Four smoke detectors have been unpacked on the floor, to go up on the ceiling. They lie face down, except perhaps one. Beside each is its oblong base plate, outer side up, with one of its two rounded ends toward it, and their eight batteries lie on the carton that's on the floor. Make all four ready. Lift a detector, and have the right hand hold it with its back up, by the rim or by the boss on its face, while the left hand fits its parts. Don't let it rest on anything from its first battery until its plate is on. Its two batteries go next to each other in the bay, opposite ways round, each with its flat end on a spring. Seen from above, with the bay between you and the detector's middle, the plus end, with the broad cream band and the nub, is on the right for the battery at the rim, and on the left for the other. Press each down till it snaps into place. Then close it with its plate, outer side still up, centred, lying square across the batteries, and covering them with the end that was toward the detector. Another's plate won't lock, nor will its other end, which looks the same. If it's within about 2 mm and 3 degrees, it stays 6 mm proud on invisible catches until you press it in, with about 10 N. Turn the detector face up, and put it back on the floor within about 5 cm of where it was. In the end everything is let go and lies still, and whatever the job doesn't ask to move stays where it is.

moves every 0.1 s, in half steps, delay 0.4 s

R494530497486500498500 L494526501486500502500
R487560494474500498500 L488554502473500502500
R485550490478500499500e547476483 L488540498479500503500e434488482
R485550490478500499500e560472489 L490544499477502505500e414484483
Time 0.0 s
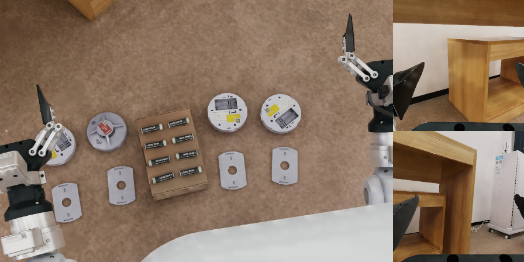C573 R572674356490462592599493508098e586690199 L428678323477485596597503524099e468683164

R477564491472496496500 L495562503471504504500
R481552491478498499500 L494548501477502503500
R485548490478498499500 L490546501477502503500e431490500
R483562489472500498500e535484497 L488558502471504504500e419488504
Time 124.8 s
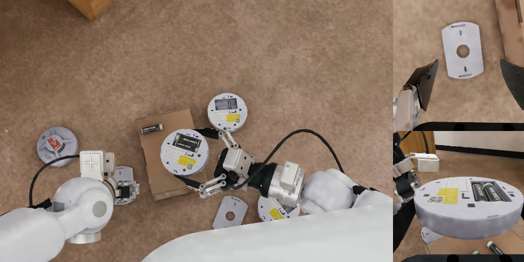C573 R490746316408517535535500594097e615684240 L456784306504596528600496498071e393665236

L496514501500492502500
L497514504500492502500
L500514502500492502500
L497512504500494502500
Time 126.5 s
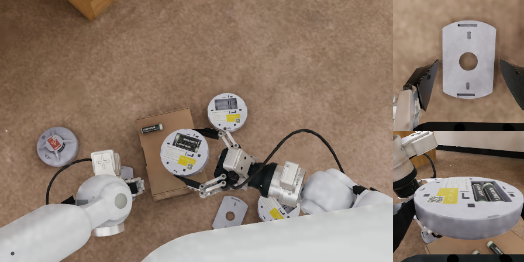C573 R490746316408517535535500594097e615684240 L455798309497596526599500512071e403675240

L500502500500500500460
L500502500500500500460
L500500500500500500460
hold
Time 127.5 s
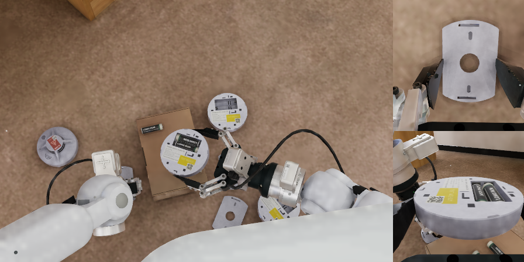C573 R490746316408517535535500594097e615684240 L455798309496597526599500513060e403675240

hold
L499496504
hold
hold
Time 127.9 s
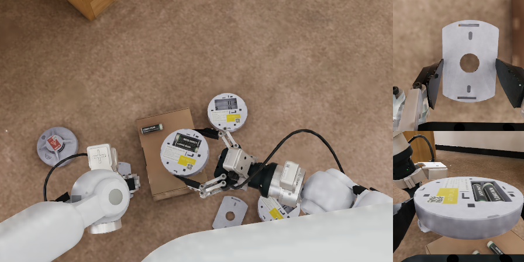C573 R490746316408517535535500594097e615684240 L455788309497597526599500512060e399671238

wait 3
L505458509498508498490
L510416516497514495490
L518398543501516494490
L533406551501518492490
L538414560501518492490
L533418566501516494490
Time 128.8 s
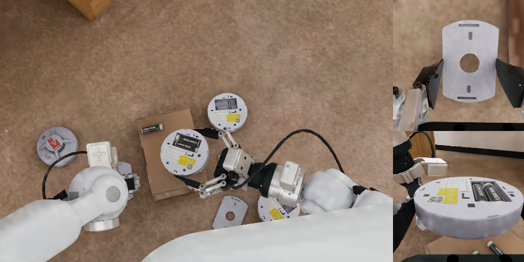C573 R490746316408517535535500594097e615684240 L456783310499597524600499509060e397669239

L535420564501516494490
L542418561501518492490e499456563
L551418540501518492490e495448560
L558418519501518494490
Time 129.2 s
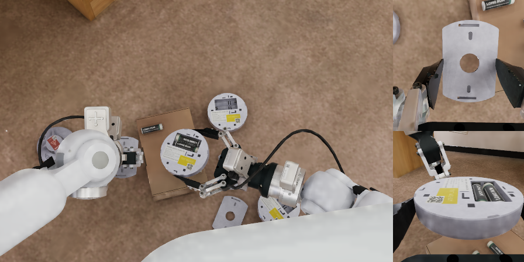C573 R490746316408517535535500594097e615684240 L462764320506597523600495496060e394663244

L572428480501518494490
L575432461501518492490
L568450449501518492490e493466521
L555466458503514494490e493462523
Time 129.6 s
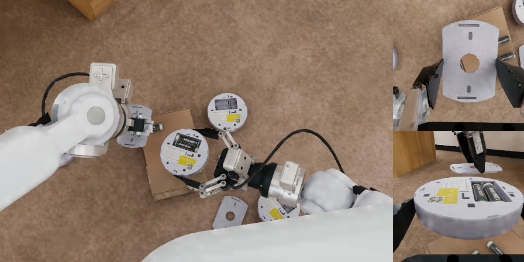C573 R490746316408517535535500594097e615684240 L470747330514596522598490484060e394655254

L540480460500510498490
L529488470500506498490
L525506483500506498490
L518524487e503476523
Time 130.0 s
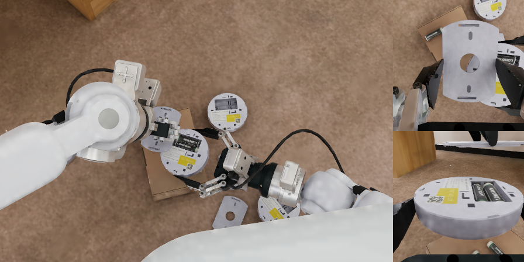C573 R490746316408517535535500594097e615684240 L484734323521595521595485472060e393651258

L516528484498504498490e502470527
L507522491
L507518493
L509516493500502498490e504484517
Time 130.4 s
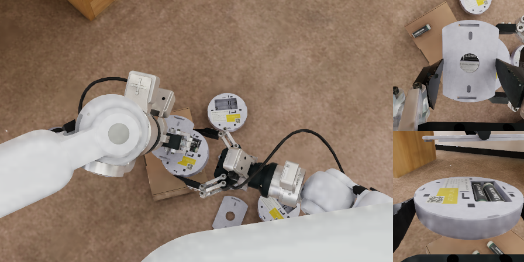C573 R490746316408517535535500594097e615684240 L489733319523595521593484468060e394649259

L507516493e503476521
L503516496
L507514495500502500490
L507510495
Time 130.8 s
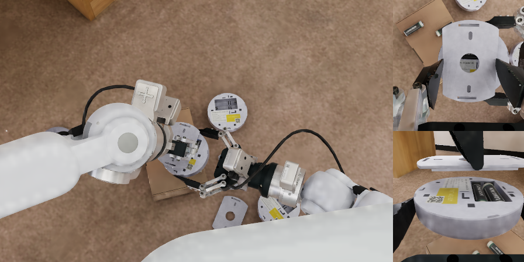C573 R490746316408517535535500594097e615684240 L492737317524595520593483466060e394646263

L505508497e504484515
L502504498e502484512
hold
hold
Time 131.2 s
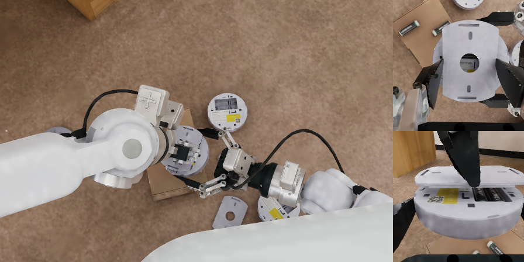C573 R490746316408517535535500594097e615684240 L493740316525595520592483465060e395643266

hold
hold
hold
L500504498498500498490
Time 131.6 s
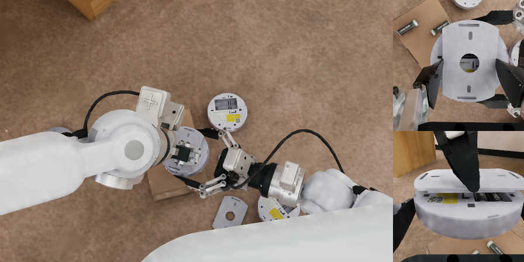C573 R490746316408517535535500594097e615684240 L494740315526595520592483464060e395642267

L501506496496502497490
L495510495
L495512493e499482508
L498514490e500480512
R500496502 L498514490
R499494504 L499518490
R499494504 L498518490
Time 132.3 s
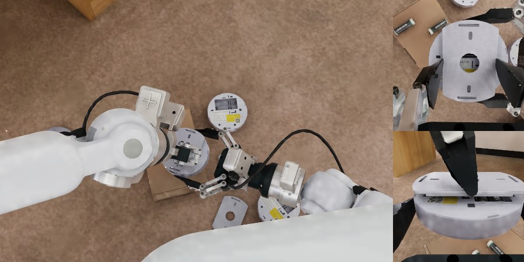C573 R490746316408517535535500594097e615684240 L494741315527594519591481464060e395642267

R497492504 L496514489
R497492504 L496512489e501490506
R497492504 L496512489e501490506
R497492504 L496510489
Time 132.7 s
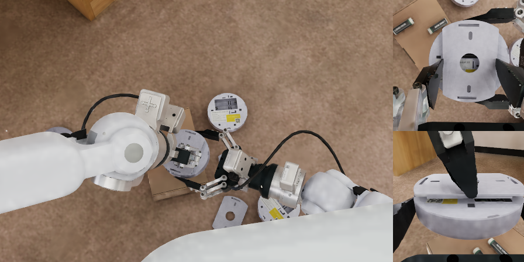C573 R491747316408518535535500594097e615684240 L494742315528594519591481464060e395640269

R500496502 L496510489
R500496502 L496510489
R500496502 L496510489
L496510489
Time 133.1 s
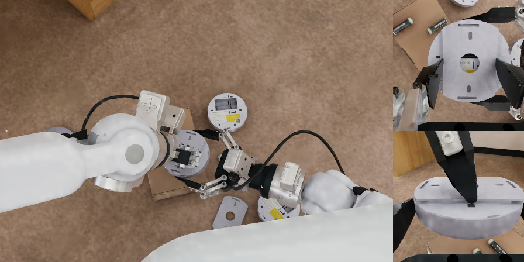C573 R491747316408518535535500594097e615684240 L494743315528594519591481464060e396639270

L496500497
L497488504
L497492504
R500506498
R501510496 L498502498
R501510496 L498502498
R501508496 L498502498
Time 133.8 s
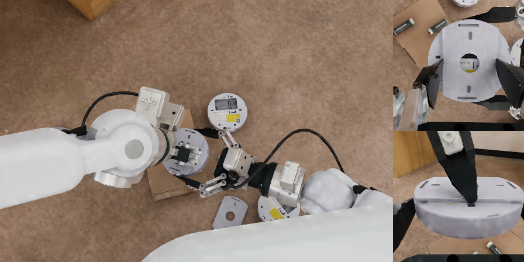C573 R490745316408517535535500594097e615684241 L494741315527594519591481464060e396638270

R503508496
R503508496
R502506498
R502506498
R502506498
R502504498
R502504498
R502504500
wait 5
L500500500500500498519
L500500500500500500519
L500500500500498500517
R496490499 L502498500500500500506
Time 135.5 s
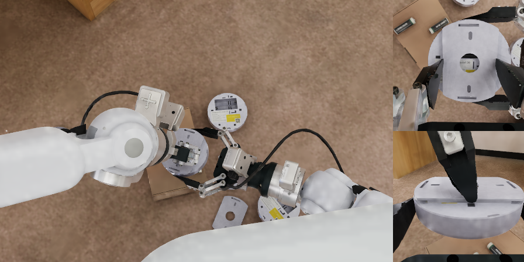C573 R490745316408517535535500594097e615684241 L494742315527595518591481464060e396637270

R494490499
R496492499
R498496500
L502470500
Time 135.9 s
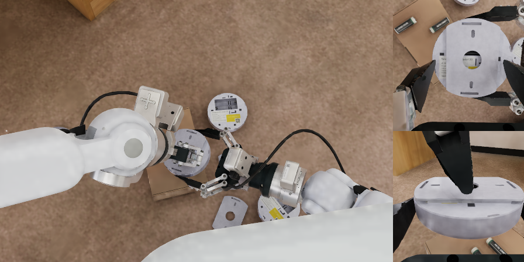C573 R491747316408518535536500593097e615684241 L493742315527595518591481464078e396638270

L502440500
R498498500457508516490 L499432504513498496488
R498498500416516532490 L496442499521494493488
R500498498408518537490 L493454481519494493491
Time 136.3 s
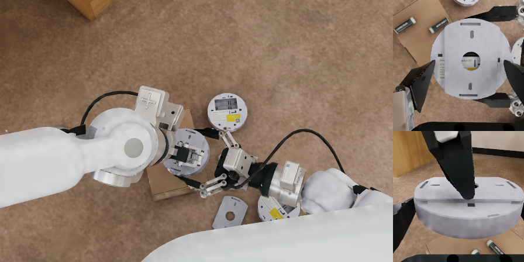C573 R491746316408517535535500594097e615684241 L494742315527595518591481464078e396637270

R500502498406518535490 L492458473519496493500e469490453
R502504500406518535490 L485468465521496495500
R502498502408518537490e477516462 L482476457521496495500
R500500500406520536490e472518457 L485506453519496493500
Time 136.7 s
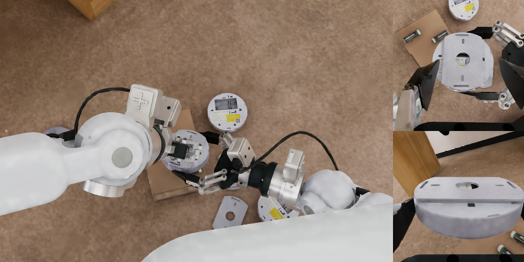C573 R490745316408517535539542582097e614685239 L494728316529591528592482465068e391633265

R504502503408520535490 L486532457517496492500
R500498498446510522490 L489532468507498497500
R500498502452510521490 L491530480509498497500
R502502500436514525490 L495528493515496494500
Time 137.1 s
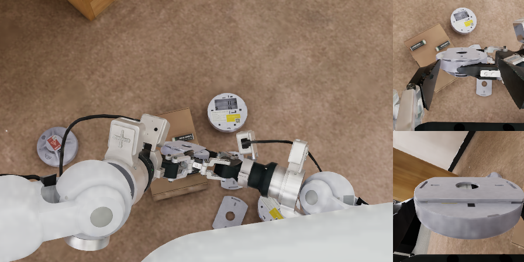C573 R490746316408518535528592527097e611687234 L491722311532584544592483465067e385632254

R502502498442512522490e506496503 L490540482509496497500
R500498500455508518490e519490519 L493530495508496499500
R498500498466504513490 L496524499506496499500e504522488
R498496500472504512490 L498522500504498499500e503520490
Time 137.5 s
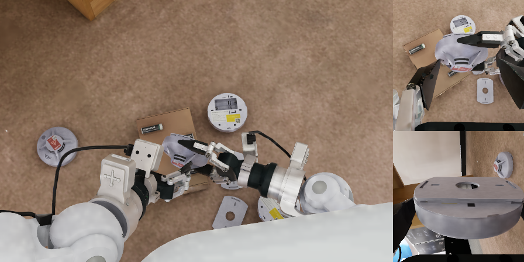C573 R490746316408518535509597476097e608689229 L490726306535577554592483464067e383636247

R498498498472504512490e513492518 L497518504506498499500
R500498500472506512490e519490523 L499518504506498499500
R501502496474502508490 L500520500504498499500
R498498498481502507490 L498516500504498499500
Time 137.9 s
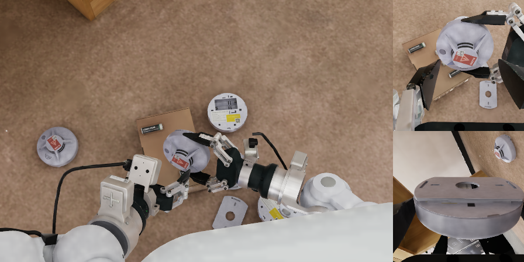C573 R491746316408518536496584446097e609688230 L490732305535573559592483465067e383640245

R498496500493502505490 L496510497
Re505496509 L496506497
Re505496509 L498504500
L498504500
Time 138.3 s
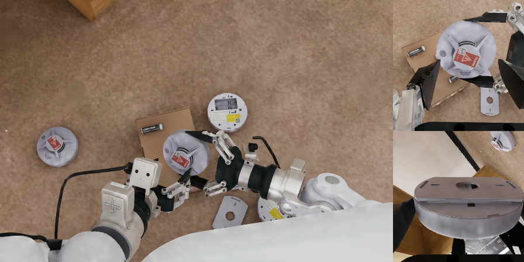C573 R491746316408518536487571431097e611687232 L490734306536569563592483466067e384643245

R503500505
R502500502
hold
hold
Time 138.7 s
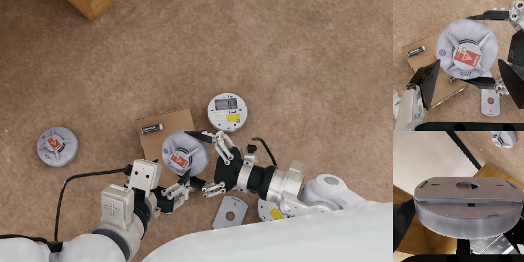C573 R490746316408517536486570430097e611687233 L490735306536569563593484466067e385644245

hold
L505512509498502502500
L510522516
L509520522
L502512512
L502510510
L504510513498498500500
L506510513
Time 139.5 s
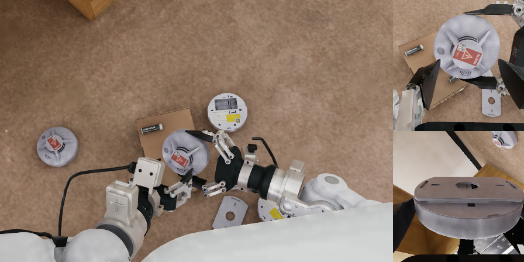C573 R490746316408517536486570430097e611687233 L491738307536570562592484465067e386645247

L504510511
L502510510
L504510511
L504506511
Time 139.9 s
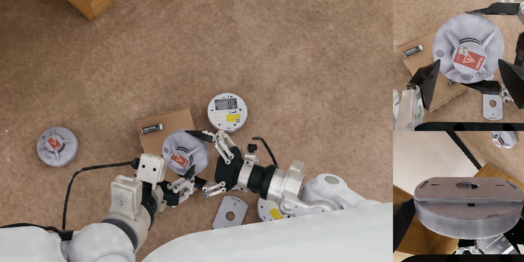C573 R490746316408517536486570430097e611687233 L492741310535570562593483466067e388647250

L501502504500500500460
L499498504500500500460
L500498502500500500460
L500498502500500500460
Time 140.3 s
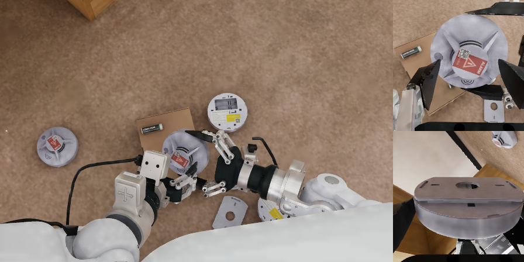C573 R490746316408517536486570430097e611687233 L493743311535571562593484466067e389648251

L500498502500500500460
L500498502500500500460
hold
hold
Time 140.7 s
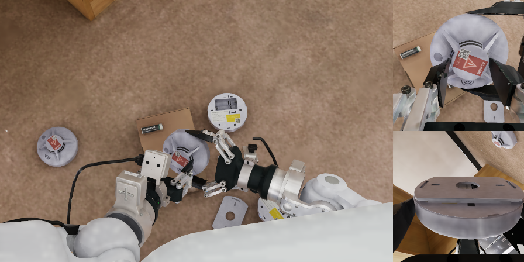C573 R490746316408517536486570430097e611687233 L493743312535571561593483466047e389649252

hold
hold
R500500500500498500514
hold
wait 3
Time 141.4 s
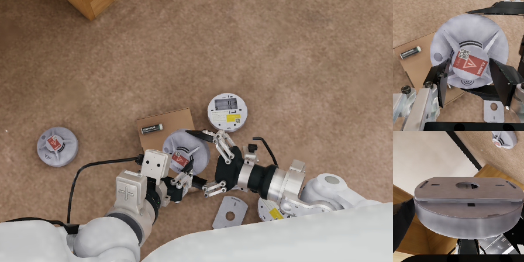C573 R491746316408517536486570430097e611687234 L493743312535571561593483466047e389649252

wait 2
R528496490
R556492478
R549494481
R549492481
R558484478e551458495
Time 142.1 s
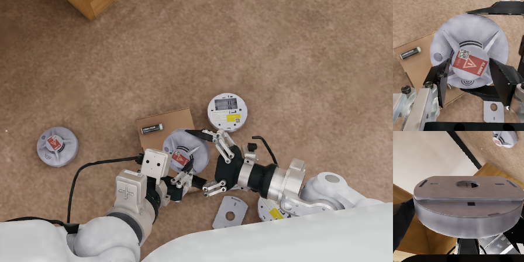C573 R491745316408517535486570430097e612686234 L493743312535571561593483466047e389649252

R549494483e544462505
R518500489 L473502516491500505490
R499498494 L449502533485498508490
L437492553487496508490
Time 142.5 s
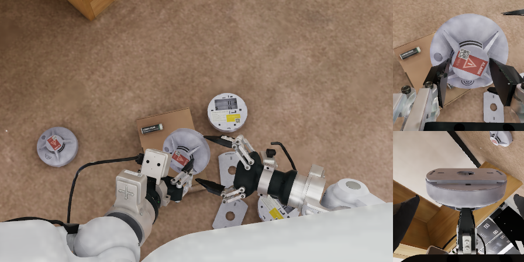C573 R501743312408517535486570430097e619681231 L493743312535571561592483466047e389648252

L460494535491498505490
Re510490516 L459500534489498506490
Re511490518 L451508533483500508490
L435502553487498508490e493484495
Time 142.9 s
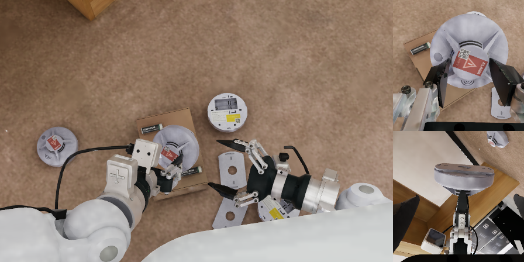C573 R505743311408517535486570430097e624677232 L486744315532577555593484468047e387644251

L454500536491498507490e495494493
L459510532489496506490
L455524532485498508490
L444526548485496508490
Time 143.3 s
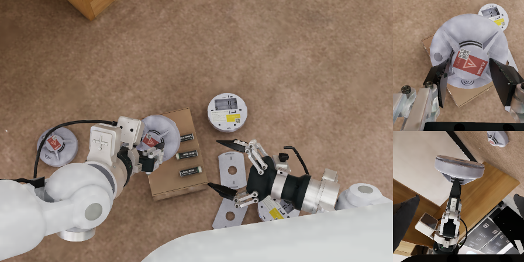C573 R505743310408517535486570430097e625676234 L477745322528584547594486470047e385639252

Re510490516 L462516535489498504490
Re510490518 L465522531491498507490
L461536529485498508490
L452542537482498510490
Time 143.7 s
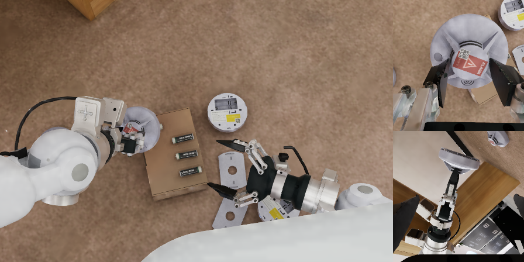C573 R505743310408517535486570430097e625676234 L467748328522590538595488473047e386638253

L463528531489498506490
R500500500524496489500 L468534526489496506490
R500500500549492481500 L466550521485498508490
R500498500556490480500 L459556530482498510490e543496563
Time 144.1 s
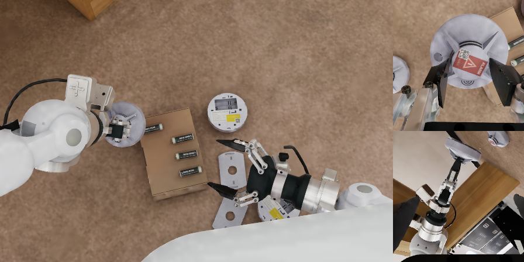C573 R505743311408517535486570430097e626675236 L459754333517594529596490475047e388638258

R502500500534494487500e508490517 L469538520489496508490e534484554
R502502500537494485500e509490522 L473540520490498511490
R502502498552490479500 L480560513484498510490
R500500498556488478500 L480572513482496510490
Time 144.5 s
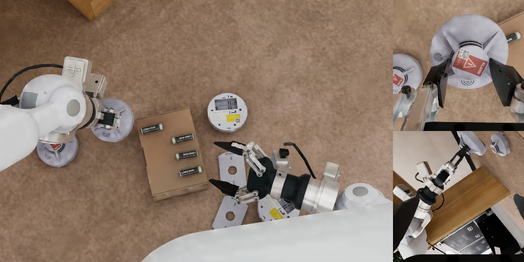C573 R505743310408517535496585448097e626675236 L452763338512597519597492477047e394639266

R502502500537492485500 L480548509489496506490e550504546
R502500500541492484500 L487548506491498507490e552504544
R502502498558488476500 L491560507491500509490
R500500498556488478500 L498564502489498506490
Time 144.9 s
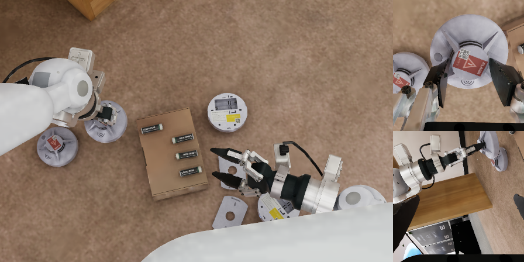C573 R505743311408517536508596475097e627674238 L448771341507599511598496479046e401640275

R500498500568486476500e500500502 L494544499493498503490
R498498498586482468500e500500500 L493524505e531498523
R502500500590484467500 L495520503e529490523
R500500498588484467500 L498518502
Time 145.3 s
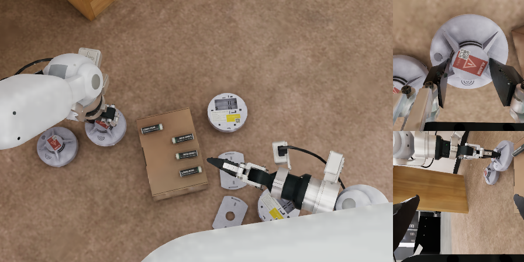C573 R505743311408518536525595517097e627674240 L446785342501600501598499481046e413644284

R501502496588482465500 L497510504500500502520
R499498496588482467500 L500504500500500502520
R498498498588482467500 L504502501500500500518e516486516
R499498496588482465500 L506502499500500500506e519482519
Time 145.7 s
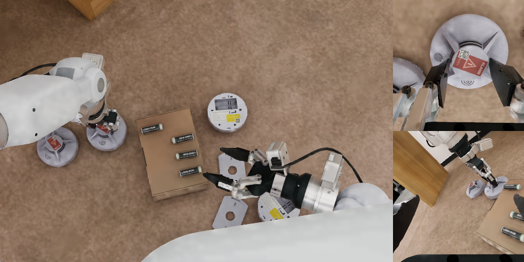C573 R505743311408517536539558572097e627673241 L445791342501600500598499481046e420646288

R498498498549488481500e494508483 L500484500
R498498500510496498500e492510483 L500470500
R498502500 L502468500
R499506496 L504476499
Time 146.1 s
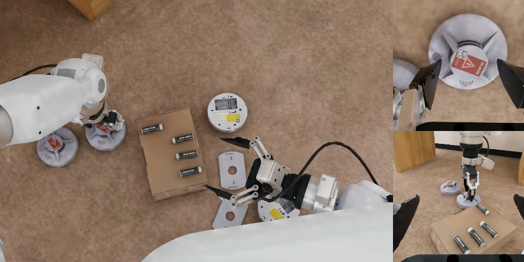C573 R505743311408518536534488593097e628673242 L445792342500600500598500482065e421646289

R499506496 L505482495e510466516
R499506496 L501484496e513466518
R498504498 L498486498
R498504498 L503488496
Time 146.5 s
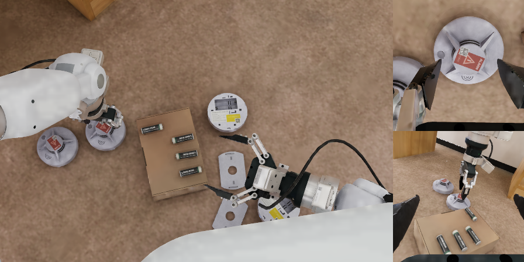C573 R505742311408517536531474592097e627674240 L445787343499600500598501481065e420641290

R498504498 L500486498
R498504498 L496490497e512474514
R500504498 L496496497e514480514
R501504496
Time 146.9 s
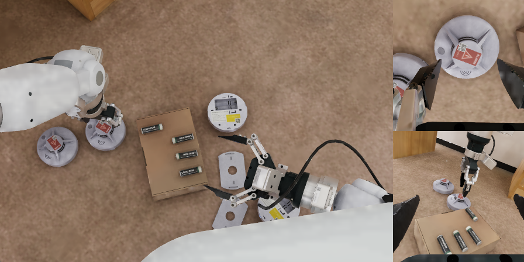C573 R504743311408517536531474592097e627674240 L446783342500600500598500481065e421636292

hold
hold
hold
hold
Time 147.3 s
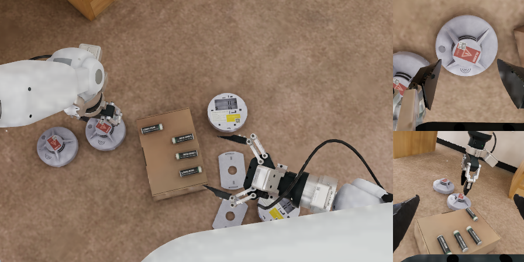C573 R504743311408517536531475592097e626674240 L445782342500600500598500481065e422633293

hold
hold
hold
R513496496 L520478501504500499534
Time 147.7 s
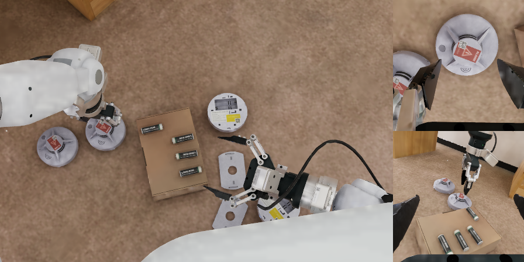C573 R504743311408517535531475592097e626674240 L445782342500600500598500482065e422633294

R524494491 L540454500510500498534
R526494490 L543452498511500496524
R524492489500502500500 L554474492507502497507
R524492489 L564488491509500497500
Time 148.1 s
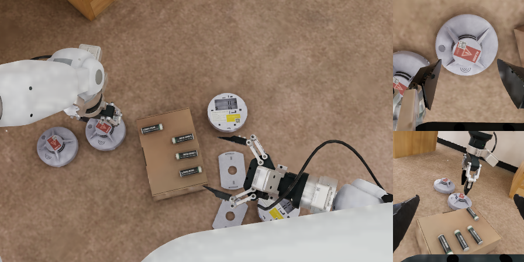C573 R505743311408517535530474592097e627674240 L446781342500600501598501482070e422632294

R524492489 L576490495511502496500
R526492490500502502500 L576492495509502497500
R526490492e511486479 L575492497510500498500
R524492489498502500500e511486477 L576494495510500498500
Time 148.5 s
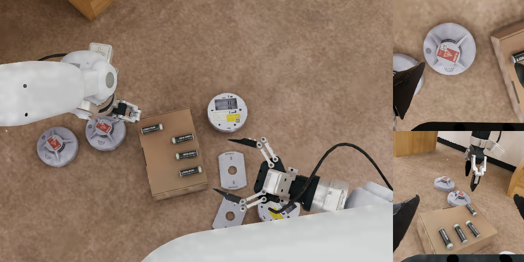C573 R510742309408517536531474592097e630671239 L455774343501600508598501482098e420627294

R526488492 L572498491509500497500
R526486490 L576496495509502497500e512530500
R524486489500502500500 L574496495509502497500e510534498
R524486491 L575496497511500496500
